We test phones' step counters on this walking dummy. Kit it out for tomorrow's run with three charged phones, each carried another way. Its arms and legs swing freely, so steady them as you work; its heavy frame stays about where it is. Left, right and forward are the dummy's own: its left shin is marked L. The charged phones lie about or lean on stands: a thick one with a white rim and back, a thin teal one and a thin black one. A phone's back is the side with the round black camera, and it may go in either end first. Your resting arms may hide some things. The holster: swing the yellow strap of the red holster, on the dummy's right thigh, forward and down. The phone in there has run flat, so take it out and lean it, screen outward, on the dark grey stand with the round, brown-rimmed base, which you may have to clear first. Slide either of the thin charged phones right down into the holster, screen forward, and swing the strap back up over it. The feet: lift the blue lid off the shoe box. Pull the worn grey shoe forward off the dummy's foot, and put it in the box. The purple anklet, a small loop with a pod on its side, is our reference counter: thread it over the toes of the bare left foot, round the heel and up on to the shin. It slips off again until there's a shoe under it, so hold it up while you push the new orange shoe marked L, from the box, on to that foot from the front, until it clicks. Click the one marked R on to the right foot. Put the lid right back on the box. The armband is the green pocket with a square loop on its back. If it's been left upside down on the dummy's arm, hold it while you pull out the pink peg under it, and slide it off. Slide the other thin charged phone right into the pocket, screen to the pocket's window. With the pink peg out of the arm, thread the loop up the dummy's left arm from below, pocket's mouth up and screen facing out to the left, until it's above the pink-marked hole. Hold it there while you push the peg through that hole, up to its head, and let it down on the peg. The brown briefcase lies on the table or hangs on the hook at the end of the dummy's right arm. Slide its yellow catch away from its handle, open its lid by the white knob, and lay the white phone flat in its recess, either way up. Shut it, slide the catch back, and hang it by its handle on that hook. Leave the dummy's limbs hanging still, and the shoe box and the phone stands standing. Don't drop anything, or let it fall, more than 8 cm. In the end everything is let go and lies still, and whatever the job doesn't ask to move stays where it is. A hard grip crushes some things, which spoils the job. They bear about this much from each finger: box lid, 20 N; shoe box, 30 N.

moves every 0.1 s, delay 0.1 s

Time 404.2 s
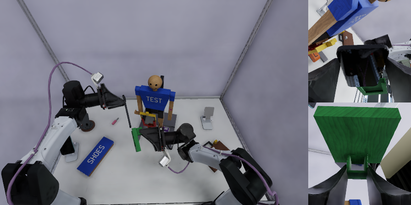C545 R477630335402490481517411459030 L461611363594504534525423441070

hold
hold
L503500498500501500490
L505501495500502499490
L505503493
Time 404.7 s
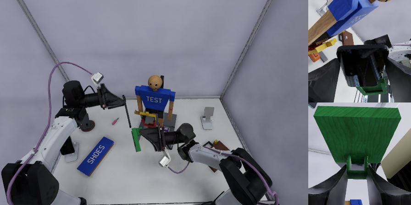C545 R477631335402490481517410459030 L461611363594504534525423441070

L506503491
L505498490
L504492489504500499490
L505489491505500499490
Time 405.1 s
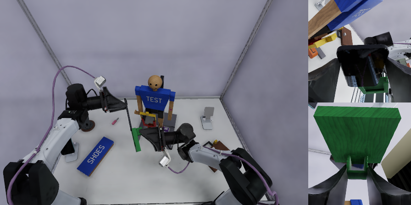C545 R477631335402490481517410460030 L463615361595506532524421444070

L506489494505500499490
L508491497504500499490
L508493499
L507492499
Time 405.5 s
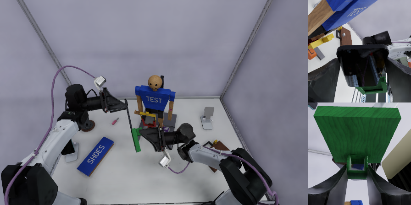C545 R477631335402490480517410460030 L464614360595505531523422441070

L506492499
L505490498
L504487498
L503486497
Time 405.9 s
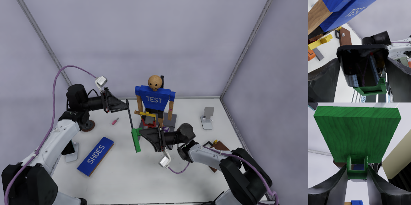C545 R477631335402491480517410460030 L465614359595504531523422441070

L502484497501498499490
L501485498499498498490
L501487498497498498490
L500491500494498497490
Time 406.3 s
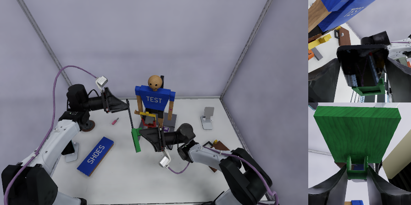C545 R477631335402491481517410460030 L465613359595504531522421442070

L499494501492498496490
L499498502490498495490
L498503503488498495490
L499506503489498495490
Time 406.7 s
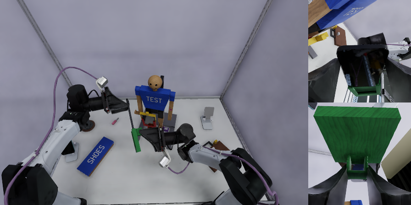C545 R477631335402490481517410460030 L466614359595504531520416449070

L498506504491498496490
L498503504494498497490
L498502503497498497490
L498502502498498498490
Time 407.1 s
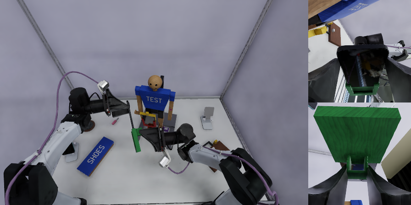C545 R477631335402490481517410460030 L466616358595504531518411458070

L498502502
L498499500
L499498498502498499490
L499497497503498499490
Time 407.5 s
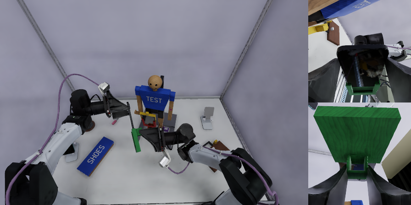C545 R477631335402491481517410460030 L466619358595505531517409462070

L499495498503498499490
R500497500 L499492499504498499490
R500497500 L499491500504498499490
R500497500 L499492500504498499490
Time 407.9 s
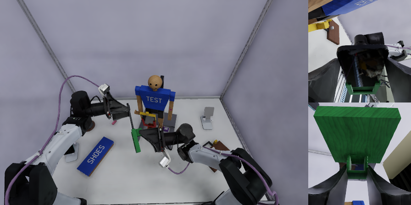C545 R477632335402491481516409461030 L466620357595505531517409463070

R500497500 L499491500504498499490
R500497499 L499492501504499499490
R500497499 L499494501
R500498500 L500497502
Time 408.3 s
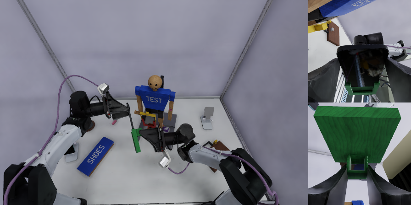C545 R477631334402491481516410460030 L466618357595503531516410460070

L500498501
L499499501
L499500501
hold
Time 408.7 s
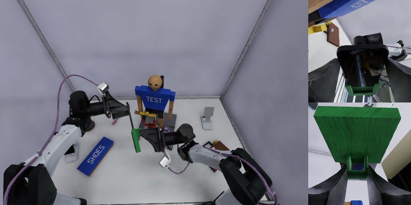C545 R477631334402490481517410460030 L466618357595503531516410459070

L499502497499499500507
L498504492
L498506487499498500500
L499508484
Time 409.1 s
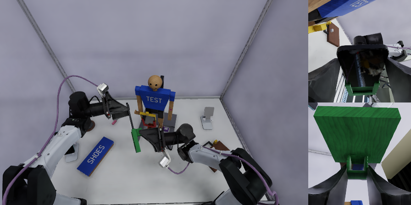C545 R477631334402490480517410460030 L466618356595503532516410460070

L502509483
L504510481
R500499502 L507511480
R500499503 L507512480
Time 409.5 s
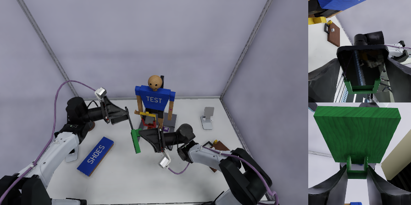C545 R477631333403491479517410460030 L465620352593503536518410460070

R500499504 L508511484
R500499505 L509511484498504500500
R501498506 L509511485498504500500
R501499506 L508510486499504500500
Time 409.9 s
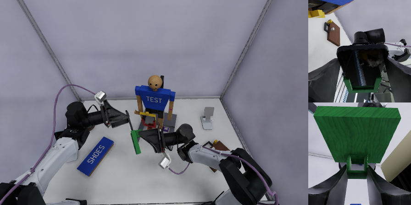C545 R476631333403491478518410460030 L466622348593502537518410460070

R500499505 L506508488499503501500
R500499504 L506508488499503501500
R500499504 L507509486499504501500
R501499504 L507511484498505501500
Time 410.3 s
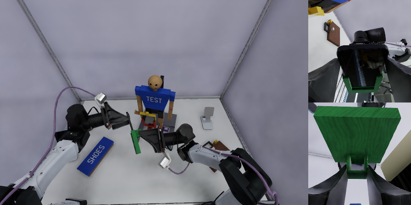C545 R476631333403491478518410460030 L467622347592502538518410460070

R501499504 L507510486498505501500
R501500504 L506509489498505501500
R501500504 L505508491499505501500
R501500503 L504508491499505501500
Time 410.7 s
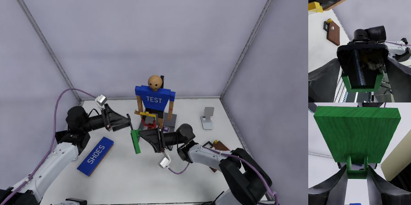C545 R476631333403491478518410460030 L467623345592502538518410460070

R501500503 L504508491498505501500
R501500503 L504508491498505501500
R501500503 L504507492498505501500
R501500502 L503505493499504501500
L501504495499504501500
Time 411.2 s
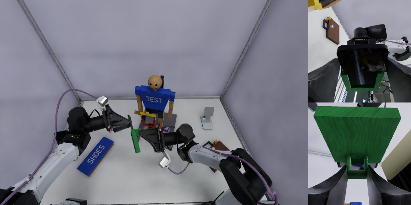C545 R476631334403490480517410460030 L468624344593502537518410461070

L500503496499503500500
L500503496
L500503496
L500502497
L500502498
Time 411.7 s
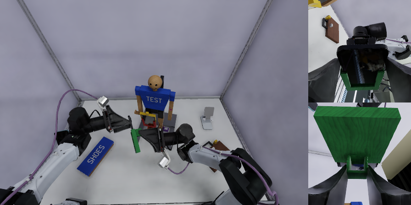C545 R476631334402491480517410460030 L469624343593503536518410461070

L500501498
L501501498
hold
hold
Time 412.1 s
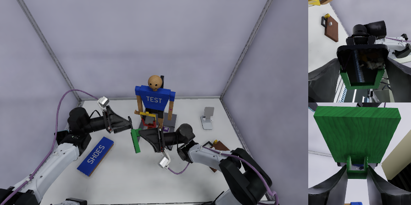C545 R476631334403491480517410460030 L469625343594503535517410461070

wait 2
L500500502
L499499503500501501500
L499500501
L500500498499500501500
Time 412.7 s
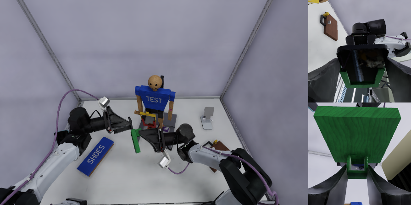C545 R476631334403491480517410460030 L469625342595503532516409461070

L499500497
L499500497
L499500498
L499500498
L499500498
L499500498
L499500498
L499500499
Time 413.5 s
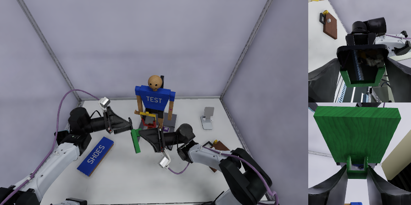C545 R476631334403491479517410460030 L469625342595503532516409461070

hold
hold
R500500502
R500500502
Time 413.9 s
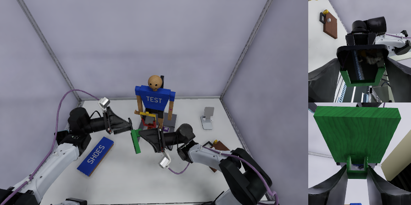C545 R476631333403491478517410460030 L469625341595504532516409461070

R500500502
R500500502
R500500503
R500500503 L499500501499498500521
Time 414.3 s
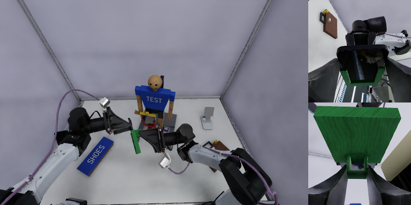C545 R476631333403491478518410460030 L469625341595504532517409461070

R500500503 L499500502499498500520
L499500504500497499516
R492502485500493499490 L500500510500495499500
R491503480501490498490 L500502511500495500500
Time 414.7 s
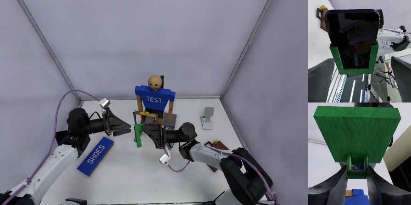C545 R479630340401489489515410459030 L469625338596504529515409462090

R492503481501490498490 L500500512501495500500
R495503485501492498490 L499499511502495500500
R498502491501494499490 L486501504502497501460
R499501495500497499490 L474502495501499503460
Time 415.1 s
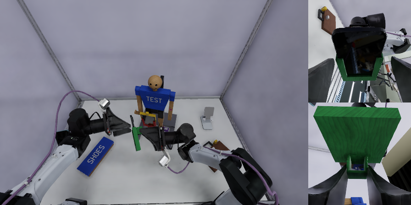C545 R477631336402490482516410460030 L469626339595504531516409463084

R499501498 L478509486499502510460
L488517475496506516482
L500512474497509514488
L502507478498509509500
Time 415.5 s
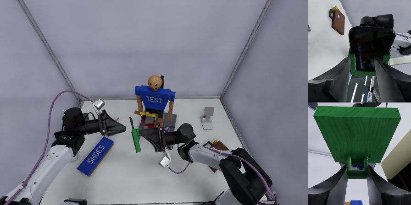C545 R477631334402491480517410460030 L463629340593513535525410465036

R501507497499505497490 L501505483498506505500
R502514492498509494490 L501501487499505502500
R505522486497514490490 L501496489501504501500
R509527481497519487490 L502493491502504500500
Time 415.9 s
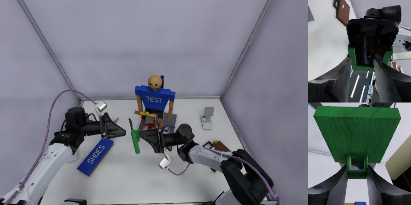C545 R476634333402494482512408463030 L463632337593520531530410468035

R511531482497522485490 L502492492502504499500
R511537485496524483490 L501491493502503499500
R512543488495525482490 L503501488500505506500
R513545490495525481490 L506512483497506513500
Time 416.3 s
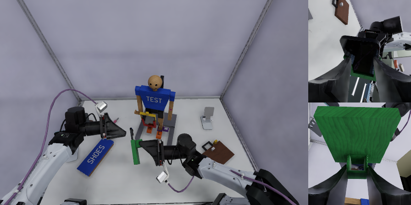C545 R478640324400506497495406466030 L463631335594520529530411466035

R515544490496526481490 L508522480494507519500
R516541491497526482490 L507535480490506523500
R517538491498526483490 L505546483487504527500
R518537492497527483490 L503549483487503529500
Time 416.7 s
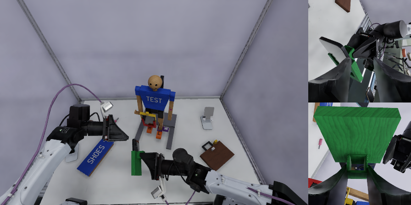C545 R479653317405526515470408473030 L467631328593532519537415462035

R519535493496527484490 L502547482488503529500
R520533494496528485490 L500544482489503529500
R521528497497527488490 L499543483490503529500
R520522501498525491490 L499542484490503529500
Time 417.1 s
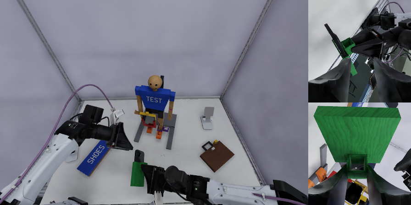C545 R482665310416545530449416483030 L471640321584554508553423466035

R516513507499520495490 L497534490492501523500
R511505511500515499490 L496531492494500521500
R507496512501511502490 L495527495495499519500
R502491509501508504490 L496525495495499518500
